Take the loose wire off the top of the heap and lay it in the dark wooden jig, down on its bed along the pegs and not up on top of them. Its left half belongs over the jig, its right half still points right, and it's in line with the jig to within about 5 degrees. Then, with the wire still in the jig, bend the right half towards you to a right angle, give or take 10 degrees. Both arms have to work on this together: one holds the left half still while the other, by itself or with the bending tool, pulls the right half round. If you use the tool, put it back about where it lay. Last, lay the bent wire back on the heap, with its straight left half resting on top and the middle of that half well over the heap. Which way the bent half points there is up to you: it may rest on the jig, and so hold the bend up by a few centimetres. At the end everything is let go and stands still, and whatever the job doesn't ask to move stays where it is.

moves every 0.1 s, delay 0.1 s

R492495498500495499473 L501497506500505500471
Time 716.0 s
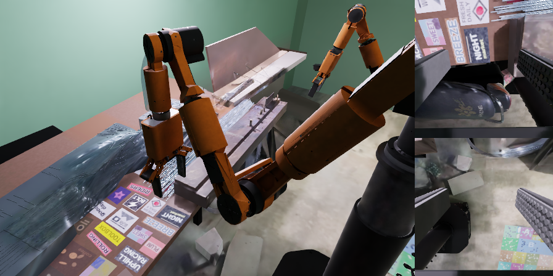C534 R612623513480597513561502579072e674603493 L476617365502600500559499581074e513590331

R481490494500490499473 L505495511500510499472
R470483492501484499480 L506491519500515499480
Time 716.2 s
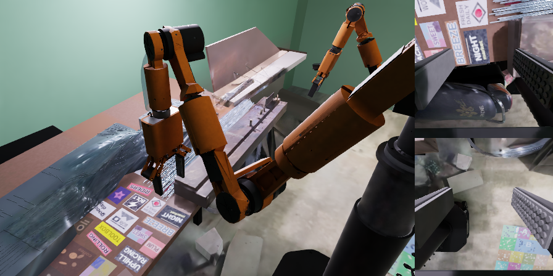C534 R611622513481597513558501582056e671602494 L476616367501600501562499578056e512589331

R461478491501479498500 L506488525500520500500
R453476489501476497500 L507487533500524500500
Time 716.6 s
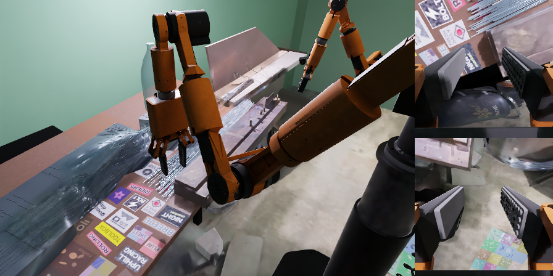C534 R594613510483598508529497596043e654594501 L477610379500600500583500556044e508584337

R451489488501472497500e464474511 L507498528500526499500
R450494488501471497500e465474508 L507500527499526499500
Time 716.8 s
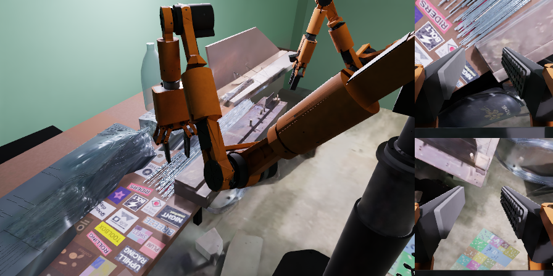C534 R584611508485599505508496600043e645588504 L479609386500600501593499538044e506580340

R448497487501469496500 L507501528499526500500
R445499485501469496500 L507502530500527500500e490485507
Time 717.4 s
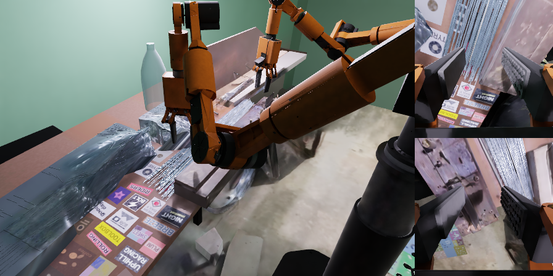C534 R551611501495600500440498580043e620569502 L481610406499600501598501479044e501571345

R453500485501475497500 L507502526500521500500
R464499487501481498500 L506502519499516500500
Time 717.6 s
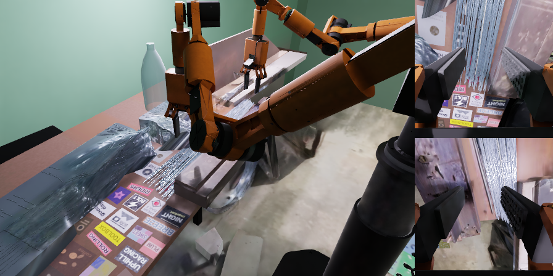C534 R540612499499600500424499565043e610563494 L482610412499600501593501463044e500567348

R473500486500487498500 L505502514499512500500
R484500490500493500500 L504502507500507499500
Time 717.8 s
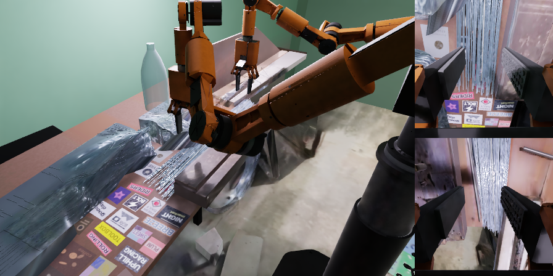C534 R534611498500600501416500555043e602560483 L483610416499600501588502453044e500565351

R496501495 L504502501
R497499496 L503502499
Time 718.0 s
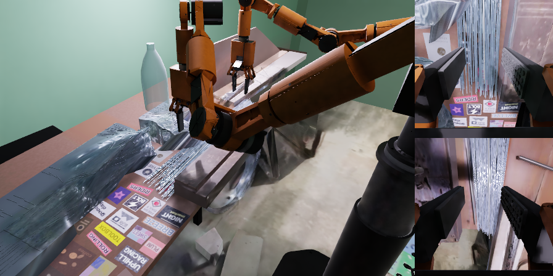C534 R531611496501600501414500552043e599557476 L483610418499600501586502450044e500564351

R497499497 L503502499
R498499497 L503501499
R498499497 L503501500
R498499498 L502501500
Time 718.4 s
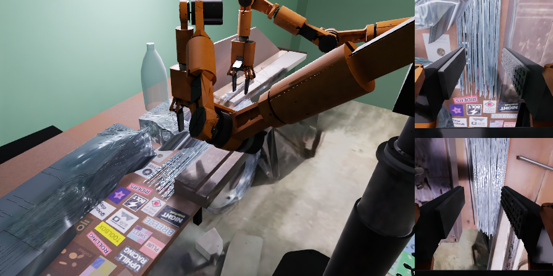C534 R531612496501600501414500552043e599558476 L484610418499600501586501450044e500564351

hold
hold
R500507503500499500475 L501508502500499500474
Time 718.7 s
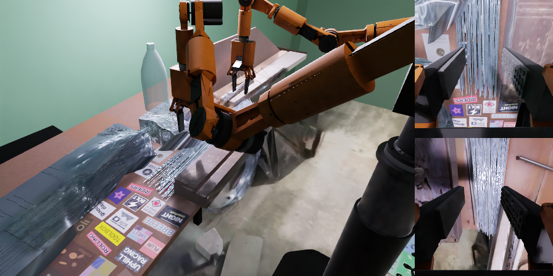C534 R531611496501600501414500552043e599558476 L484610418499600501586501449044e500564351

R499514506500499500475 L502514504500499500474
R499523509500499501483 L504524507500499500483
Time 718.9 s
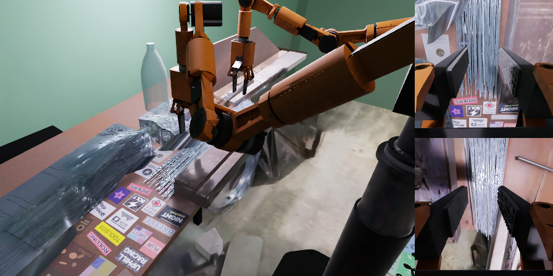C534 R531613496500600501414500551027e599558476 L484612418499600501587501450027e500565351

R499529511 L505530509500498500500
R500533510500499500500 L504534507
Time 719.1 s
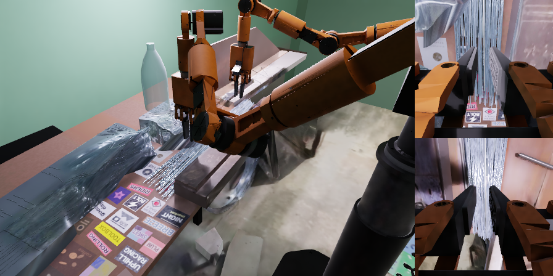C534 R530618498499600501414499550016e601560477 L484618420499600501587501451015e502567351

R499533508 L503534505
R500530505 L502530503
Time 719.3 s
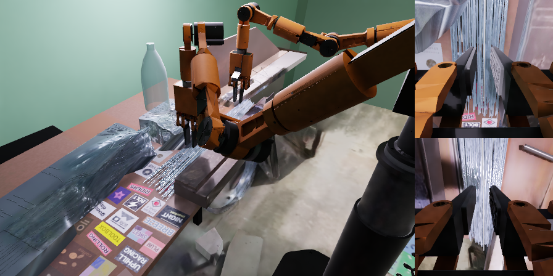C534 R530625500499600501413499550016e602562478 L485625421499600501588501452017e504570351

R500524502 L501524501
R500517500 L501517500
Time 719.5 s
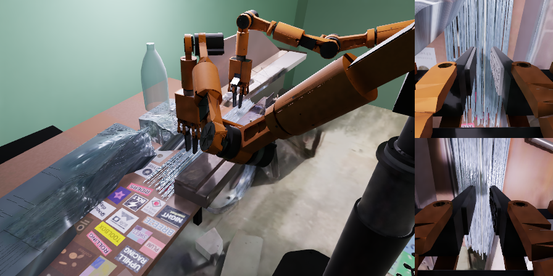C534 R530631501499600501413499550016e603563478 L485631422499600501588501452017e505572351

R500513499 L501513500
R500507500 L500507500
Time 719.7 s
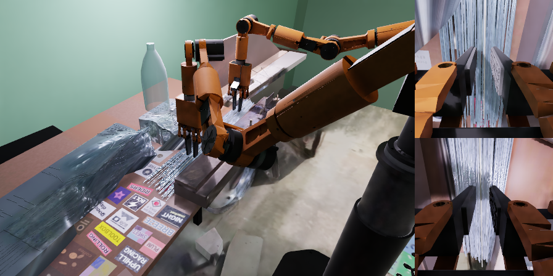C534 R530635501499600501413499549016e603564478 L485634422500600501588501452017e505573350

hold
hold
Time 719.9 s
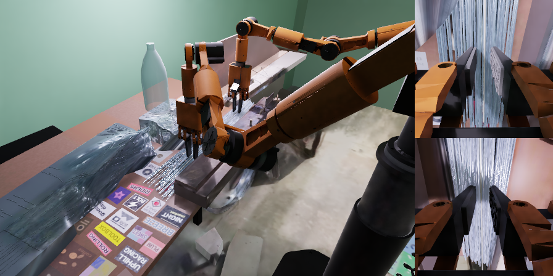C534 R530636501499600501413499549016e603564478 L486635422500600501588501452017e506573350

hold
R501500499
R502501499 L501501499
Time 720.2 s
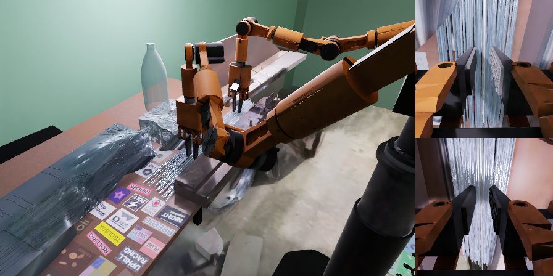C534 R530636501499600501413499549017e603565478 L486635422500600501588501452017e506574350

L501502499
L501503500
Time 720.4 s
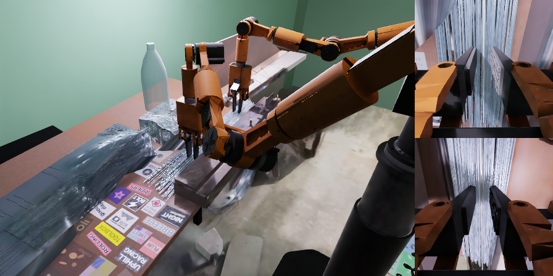C534 R530636501499600501413498549017e604565478 L486636422500600501588501452017e506574350

L500503500
hold
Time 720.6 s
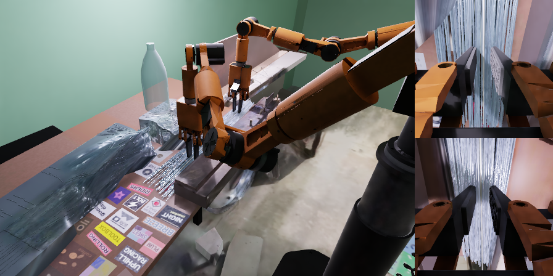C534 R530636501499600501413498549017e604565478 L486636422500600501588501452017e506574350

hold
hold
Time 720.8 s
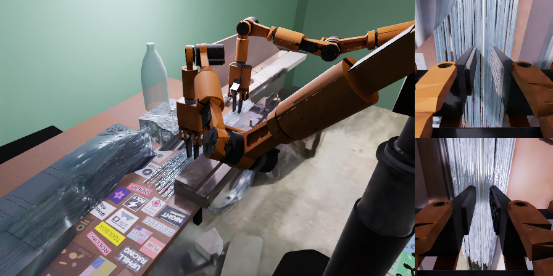C534 R530636501499600501413498549017e604565478 L486636422500600501588501452017e506574350

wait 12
R500500500
hold
hold
hold
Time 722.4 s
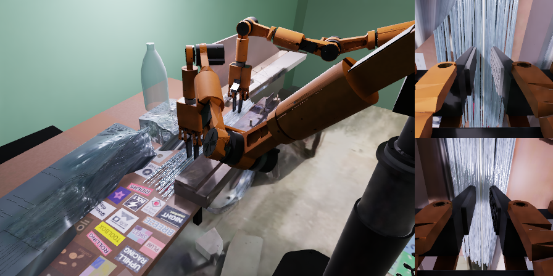C534 R530636501499600501413499549017e604565478 L486636422500600501588501452017e506574350

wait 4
L500501500
L500501500500500500495
R500499500 L500500500500500500495
L500500500500500500495
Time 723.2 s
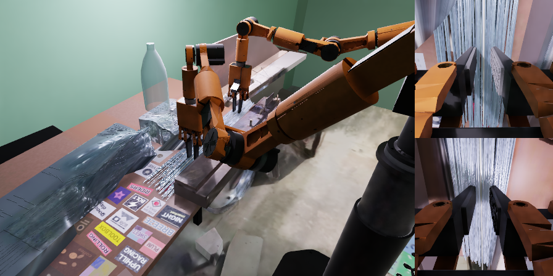C534 R530636501499600501413499549017e604565478 L486636422500600501587501452016e506574350

L500500500500500500495
L500500500500500500495
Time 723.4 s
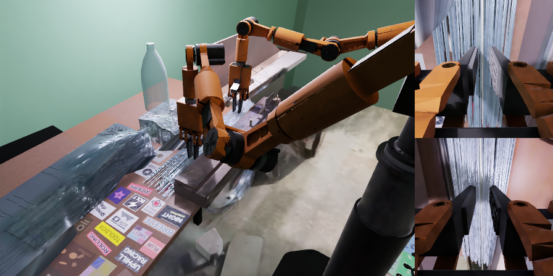C534 R530636501499600501413499549017e604565478 L486636422500600501587501451013e506574350

L500501501500500500495
L499501501500500500495
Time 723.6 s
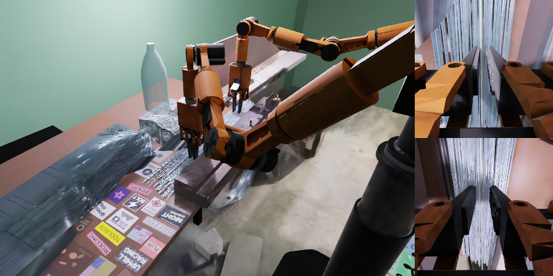C534 R530636501499600501413498549017e604565478 L486636422500600501587500451007e506574350

L499500501501500500495
L501502499
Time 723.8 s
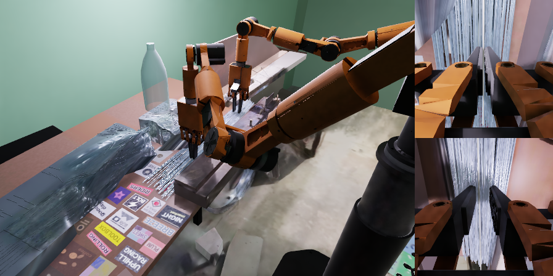C534 R530636501499600501413498549017e604565478 L486636423500600501587501451002e506574350

hold
hold
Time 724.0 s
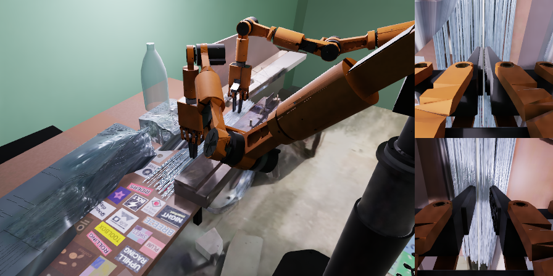C534 R530636501499600501413498549017e604565478 L486636423500600502587501451001e506574350

L500500500499500500507
L500494500499500500490
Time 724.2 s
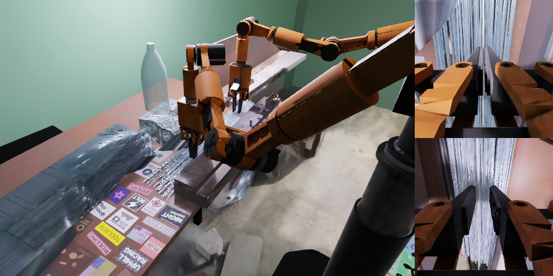C534 R530636501499600501413498549017e604565478 L486636423500600502587501451001e506574350

L500488500
R500500500500500500483 L500493499
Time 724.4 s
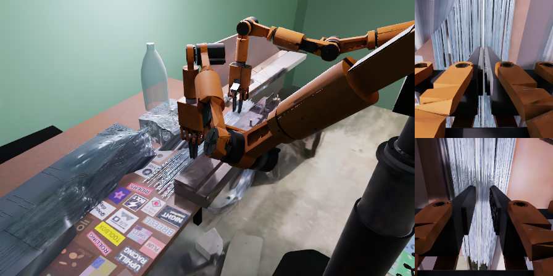C534 R530636501499600501413499549017e604565478 L487636422500600501587500451001e506574350

R500500500500500500483
R500500500500500500492
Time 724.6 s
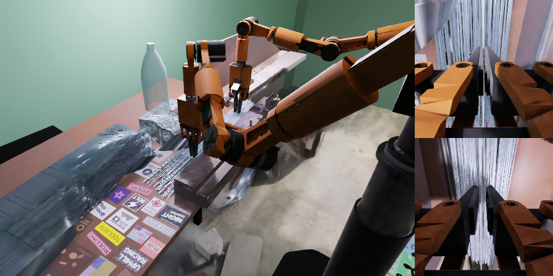C534 R530636501499600501413499549005e604565478 L487634422500600501587501451001e506573351

hold
hold
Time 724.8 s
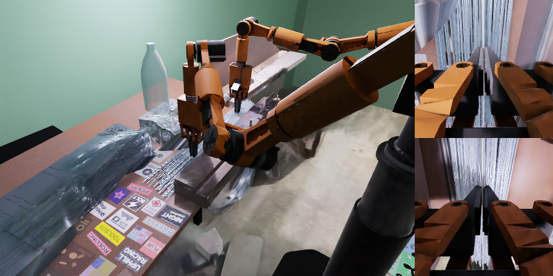C534 R530636501499600501413499549002e604565478 L487634422500600501587501451001e506573351

hold
R501495499 L502495499500500500522
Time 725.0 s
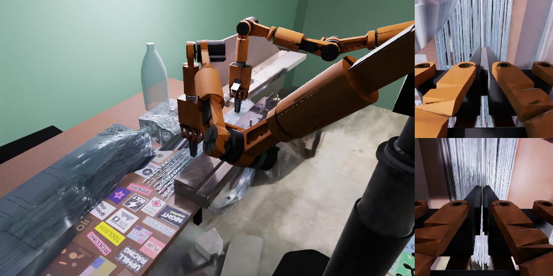C534 R530636501499600501413499549002e604565478 L487634422500600501587501451000e506573351

R503489498 L503490499500500500522
R504482498 L503482498500500500519
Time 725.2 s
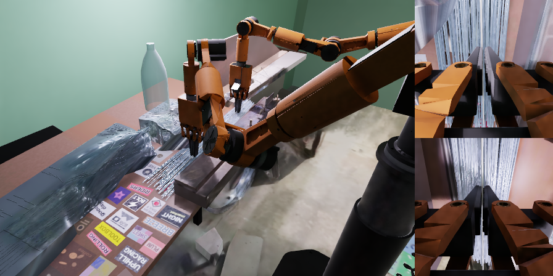C534 R531635501500600501413499549002e604565478 L487633422500600501587500450010e506573351

R506477497 L504476498
R509470495500501500499 L506470497
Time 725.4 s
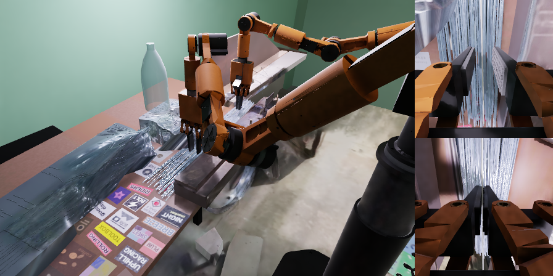C534 R532630500500600501413499549002e604565478 L488629421500600501587500450021e505572351

R511465493 L509465495
R517468487500501500499 L513468490501502500500
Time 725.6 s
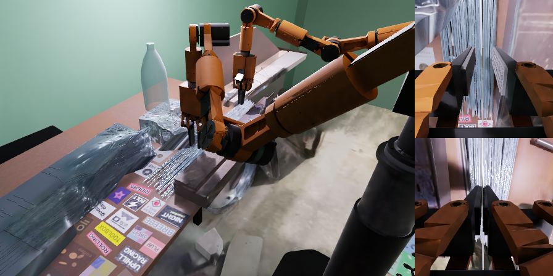C534 R534623499500600501414499550002e604566477 L489622420500600500587500450021e504571352

R524473482500502500499 L518474486501503500500
R530484478501503500499 L521485483501503500500
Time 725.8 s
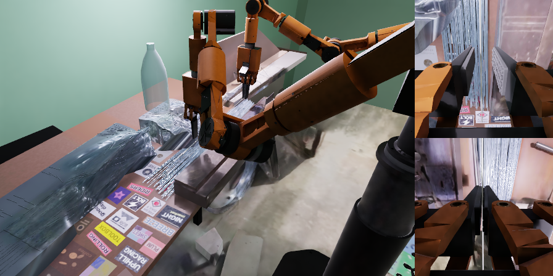C534 R539616497500600501415499552002e605568477 L493614418500600502586501449021e504570352

R533493475501503500499 L523496480500503500500
R532498475500502499499 L523499481500503500500
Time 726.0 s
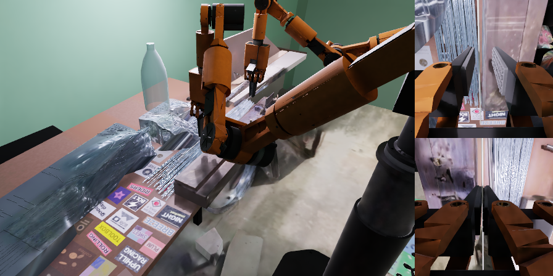C534 R545613492499600502416499554002e607573474 L498612415500600503585502447021e505572350

R529500477500502499499 L522501482501503499500
R522500483500502499499 L516502487
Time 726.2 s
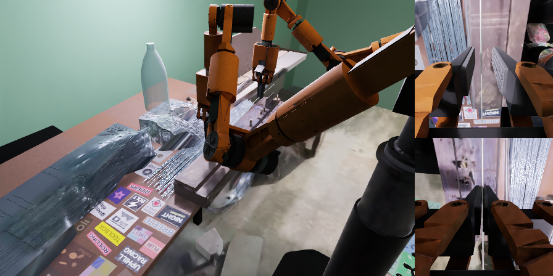C534 R552613486500600502417499556002e610577472 L503612411500600503584501445021e507576348

R516500487 L511502490500502500500
R508500494 L505501495
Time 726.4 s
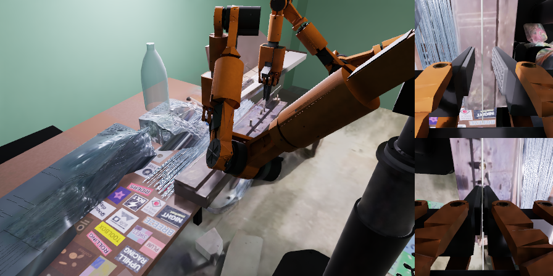C534 R556613483501600502418500557002e612580470 L506612408501600503583501444021e508578347

R502501498
hold
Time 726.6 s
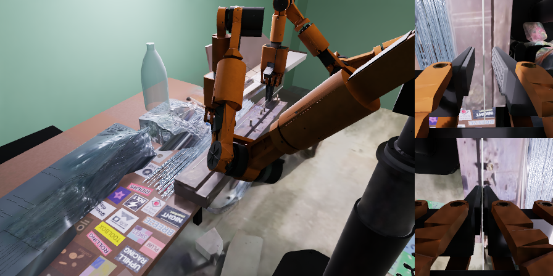C534 R557613482501600502418500557002e612581469 L507612407501600503582501443021e508579346

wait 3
R504504498501501500499 L503505498499499500496
R508508495 L505509496498498501500
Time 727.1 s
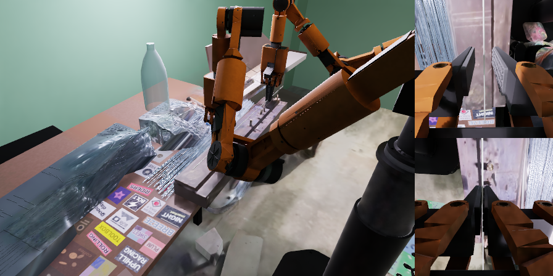C534 R558613482501600502418500557002e613582469 L507612407501600503582501443021e508579346

R506511496 L504513498
R502513499 L501515499
